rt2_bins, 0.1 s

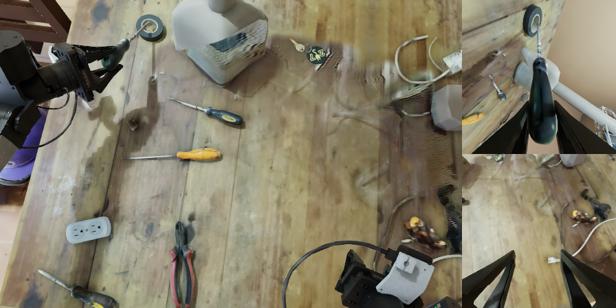R 337 -442 172, 58 -16 -80, -27 -96 0, 67. L 679 93 163, 67 -64 -38, 59 15 79, 36. Camera 385 -163 744, 21 -1 -98, 11 -99 4

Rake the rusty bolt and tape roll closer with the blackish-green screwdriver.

0 128 128 128 128 128 128 78 125 129 125 128 130 128 255
